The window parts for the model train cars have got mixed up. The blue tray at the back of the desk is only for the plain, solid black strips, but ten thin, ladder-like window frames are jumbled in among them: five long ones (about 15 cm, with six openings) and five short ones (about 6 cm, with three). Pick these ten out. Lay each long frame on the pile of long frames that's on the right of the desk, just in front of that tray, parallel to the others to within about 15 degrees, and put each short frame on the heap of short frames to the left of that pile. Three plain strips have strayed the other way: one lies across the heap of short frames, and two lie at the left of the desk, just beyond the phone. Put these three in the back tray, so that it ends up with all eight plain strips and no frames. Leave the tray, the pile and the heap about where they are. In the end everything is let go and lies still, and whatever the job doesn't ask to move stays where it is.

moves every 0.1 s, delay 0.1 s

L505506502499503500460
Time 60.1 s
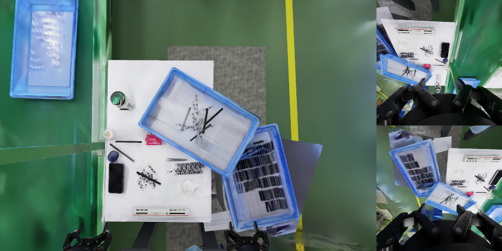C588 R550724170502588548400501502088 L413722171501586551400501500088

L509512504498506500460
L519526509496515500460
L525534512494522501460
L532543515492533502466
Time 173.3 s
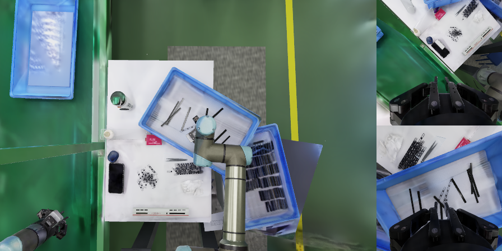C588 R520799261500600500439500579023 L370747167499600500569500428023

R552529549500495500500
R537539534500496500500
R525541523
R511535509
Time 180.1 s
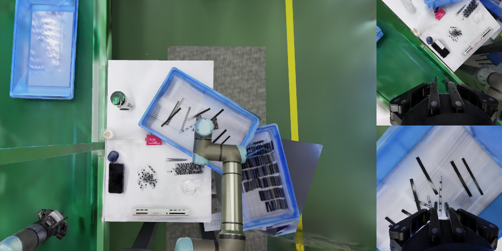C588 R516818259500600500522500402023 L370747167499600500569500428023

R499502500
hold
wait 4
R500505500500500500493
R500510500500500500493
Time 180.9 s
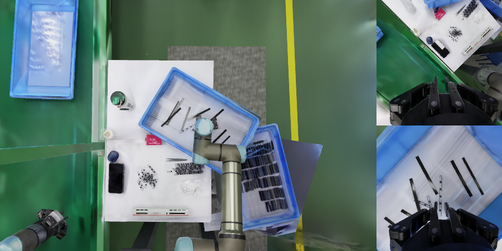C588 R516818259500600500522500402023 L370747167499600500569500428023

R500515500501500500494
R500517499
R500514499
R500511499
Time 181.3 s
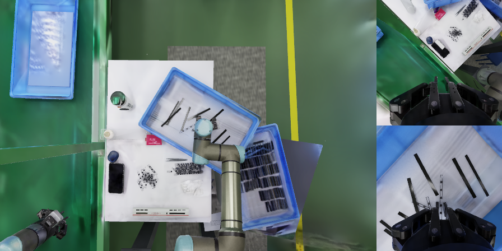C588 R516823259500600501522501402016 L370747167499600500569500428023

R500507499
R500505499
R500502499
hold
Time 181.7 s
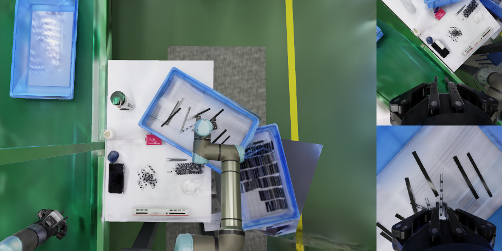C588 R516825259500600501522501402016 L370747167499600500569500428023

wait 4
R500501499499501500491
R500501499499501500491
R500501499500501500492
R500501500
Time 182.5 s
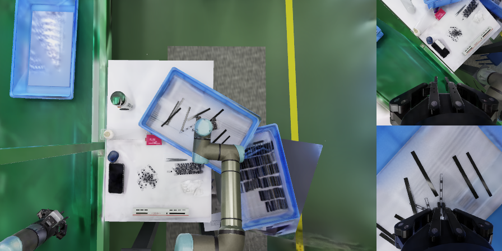C588 R516825259500600500521500402007 L370747167499600500569500428023

R500495500
R500490500
R500475497
R499463497
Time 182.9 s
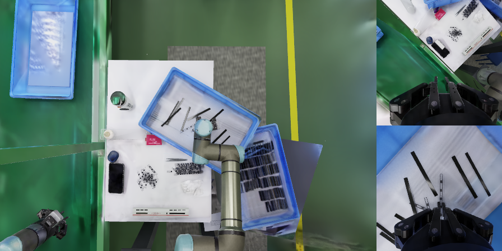C588 R516824259500600500521500402007 L370747167499600500569500428023

R497457490
R496460486
R496470485
R497479489
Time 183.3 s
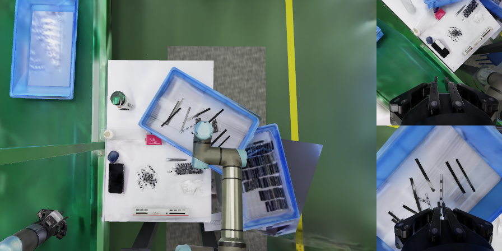C588 R515810255500600500521500402007 L370747167499600500569500428023

R498491495
R499495497
hold
hold
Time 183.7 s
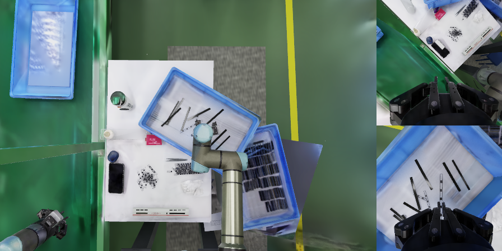C588 R515807253500600500521500402007 L370747167499600500569500428023

hold
hold
hold
hold
hold
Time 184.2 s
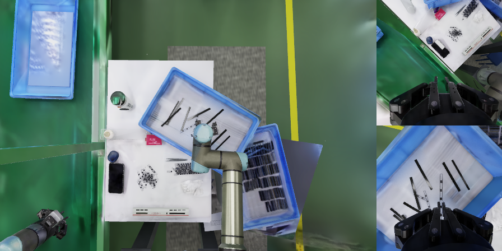C588 R515807253500600500521500402007 L370747167499600500569500428023

hold
R499492499
R499484497
R493473484500501500500
R488468471500502500500
R478473450500504500500
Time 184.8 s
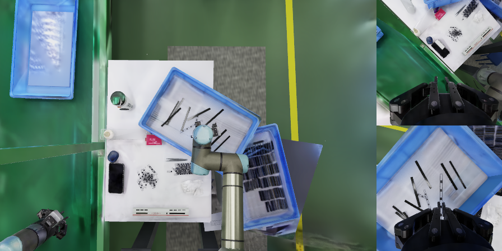C588 R513801250500600500520500402007 L370747167499600500569500428023

R474482439500505500500
R470492430500506500500
R471495430500507500500
R472500433500506500500
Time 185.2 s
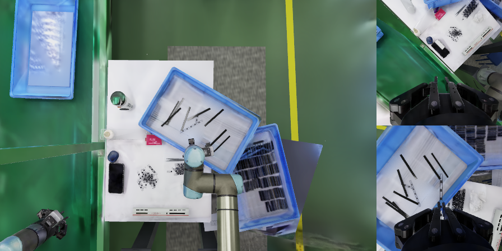C588 R504794228500600500514500401007 L370747167499600500569500428023

R473502436500506500500
R480515453500504500500
R486525467500503500500
R494544486
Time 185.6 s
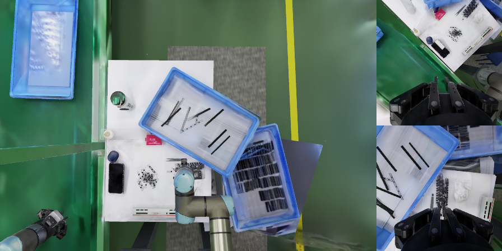C588 R495797207500600500507500400007 L370747167499600500569500428023

R497555493
R500557500
R500551500
R500535500
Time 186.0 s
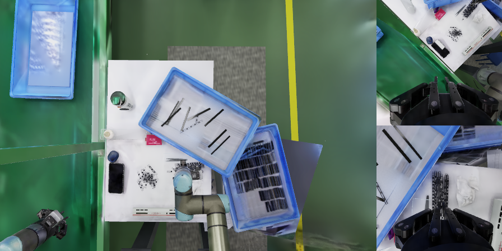C588 R494815204500600500506500400007 L370747167499600500569500428023

R500526499
R500512500
R500507499
hold
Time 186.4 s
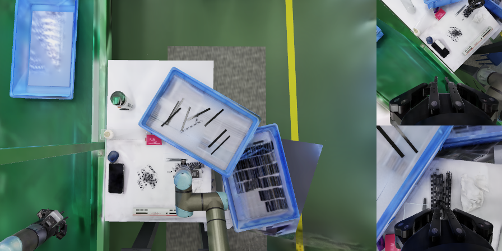C588 R494823204500600500506500400007 L370747167499600500569500428023

hold
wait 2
R500501500500500500516
R500500500500500500516
R501491500500500500514
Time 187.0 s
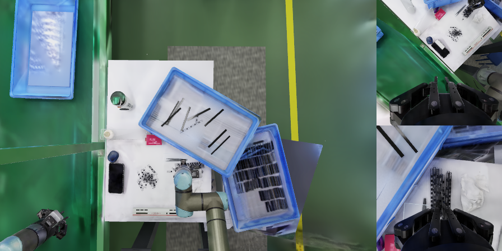C588 R494823204500600500506500400015 L370747167499600500569500428023

R501482501
R502462507500498500500
R504449513500497500500
R510442529501494500500
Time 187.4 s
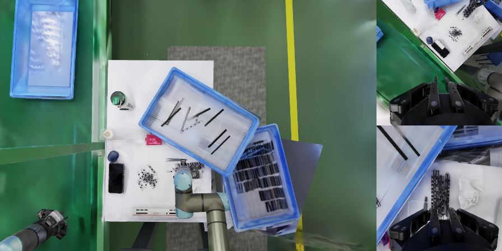C588 R494815205500600499508499400023 L370747167499600500569500428023

R514446541501493500500
R520459559501491500500
R522470567500490500500
R525484574500489500500
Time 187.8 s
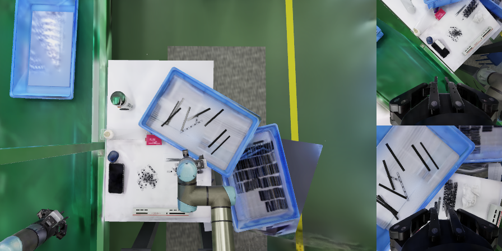C588 R500798220500600500517500401023 L370747167499600500569500428023

R525490575500488500500
R526498576500489500500
R526501576500489501500
R526509575500490501500
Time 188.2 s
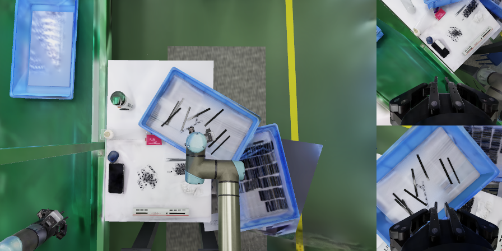C588 R508795248500600500530500405023 L370747167499600500569500428023

R525515574500490500500
R523528567500493500500
R520537559500495500500
R514544539
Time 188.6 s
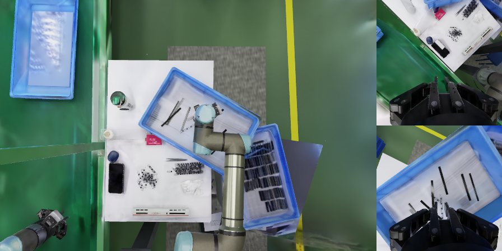C588 R517801273500600500541500409023 L370747167499600500569500428023

R509544525
R504535510
R503525506
R501511501
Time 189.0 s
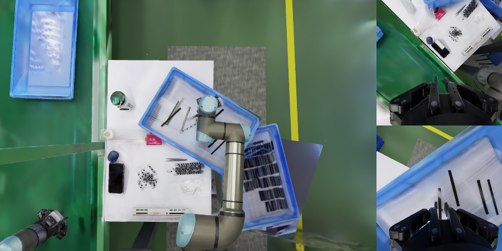C588 R520815282500600500542500409023 L370747167499600500569500428023

R501506500
hold
hold
hold
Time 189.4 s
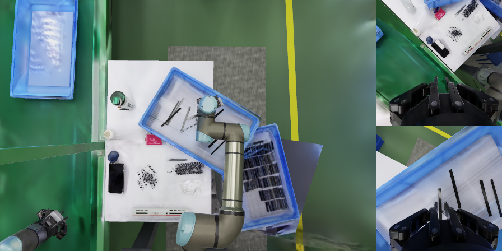C588 R520818282500600500542500409023 L370747167499600500569500428023

R501505501500499500494
R500511501500498500494
R500516501500498500495
R500518500
R500516500
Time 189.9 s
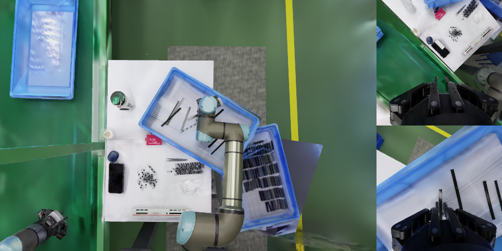C588 R520821282500600500543500410017 L370747167499600500569500428023

R500512500
R500507500
R500505500
R500503500
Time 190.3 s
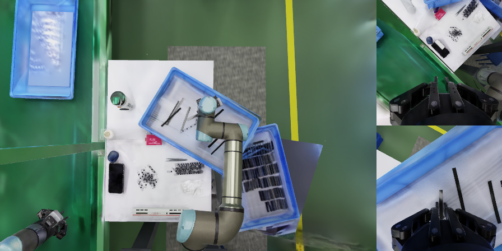C588 R520825282500600500544500410017 L370747167499600500569500428023

hold
hold
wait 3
R500501499500499500488
R500501499500500500488
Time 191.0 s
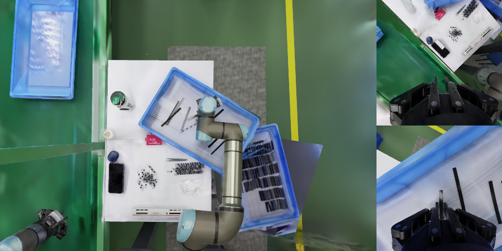C588 R520825283500600500544500410016 L370747167499600500569500428023

R500501499500500500489
R500501499499501500495
R500495499499500500495
R500490499499500500495
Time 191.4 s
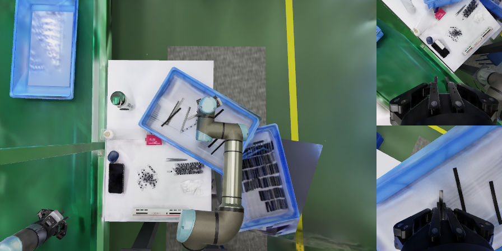C588 R520825283500600500544500410010 L370747167499600500569500428023

R501476497
R501463496
R502456490
R503458486
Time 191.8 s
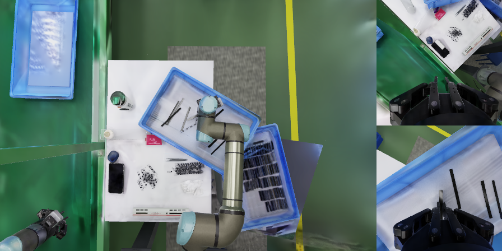C588 R520817281499600499544500410010 L370747167499600500569500428023

R503468485
R502478488
R501490494
R501494497
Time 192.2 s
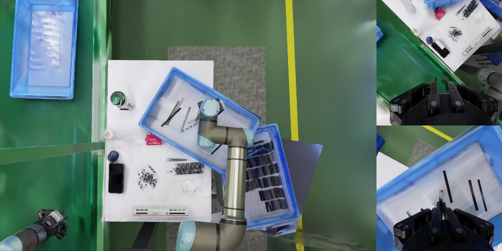C588 R521808277499600500544500410010 L370747167499600500569500428023

R500498500
R500498500
R500497500
R500497500
R500498500
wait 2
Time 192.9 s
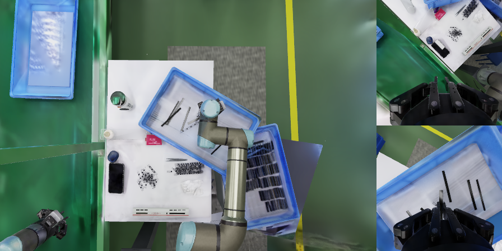C588 R521807276500600500544500410010 L370747167499600500569500428023

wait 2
R501500492
R502500485
R505504466500498500491
R508507454
R508518447500496500491
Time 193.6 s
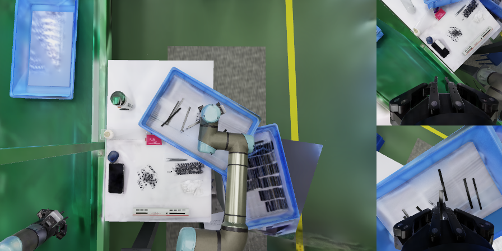C588 R522807269500600500545500411010 L370747167499600500569500428023

R507525452500497500491
R505535466
R504538478
R502532492
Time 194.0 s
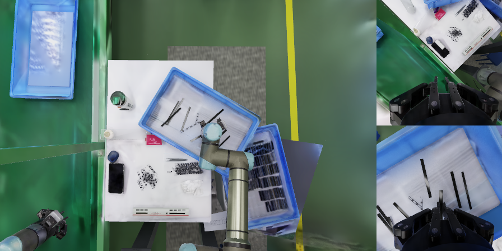C588 R524816253500600500548500412010 L370747167499600500569500428023

R501526496
R500513500
R500508499
R500503499
